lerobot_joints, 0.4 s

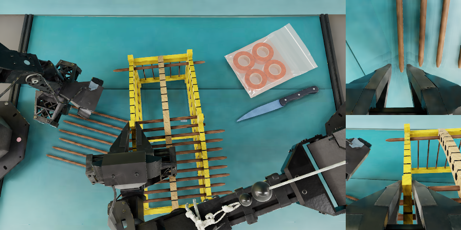R joints 22 50 -39 -69 100 106, -4 85 190, 95 11 -31, 10 -99 -3, 9. L joints 28 -7 58 0 37 45, 102 273 26, 1 -1 -100, -96 29 -2, 15. Camera -135 6 694, 29 1 -96, 0 -100 -1
{"right_j1.pos": 21.6, "right_j2.pos": 49.8, "right_j3.pos": -39.1, "right_j4.pos": -69.1, "right_j5.pos": 99.6, "right_j6.pos": 106.1, "right_grip.pos": 15, "left_j1.pos": 28.3, "left_j2.pos": -6.6, "left_j3.pos": 57.9, "left_j4.pos": 0.3, "left_j5.pos": 37.4, "left_j6.pos": 45.1, "left_grip.pos": 25}

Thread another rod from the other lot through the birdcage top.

{"right_j1.pos": 21.5, "right_j2.pos": 50.9, "right_j3.pos": -39.5, "right_j4.pos": -68.1, "right_j5.pos": 99.7, "right_j6.pos": 105.6, "right_grip.pos": 0, "left_j1.pos": 28.3, "left_j2.pos": -6.3, "left_j3.pos": 58.1, "left_j4.pos": 0.4, "left_j5.pos": 37.4, "left_j6.pos": 44.9, "left_grip.pos": 26}
